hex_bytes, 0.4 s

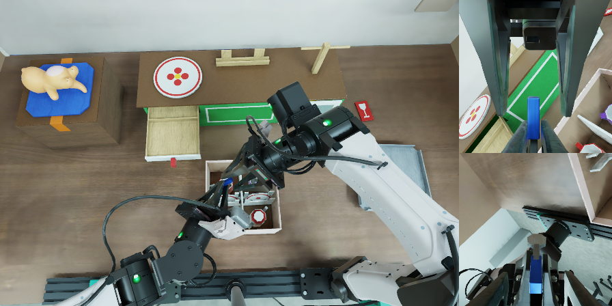R 10 548 147, -77 59 -26, 64 63 -45, 35. L -15 565 134, 43 20 88, 64 62 -45, 7. Camera 791, 0 94 35, 100 0 0

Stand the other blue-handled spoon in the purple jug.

7FD8048018008008009E7800800800800800800F72
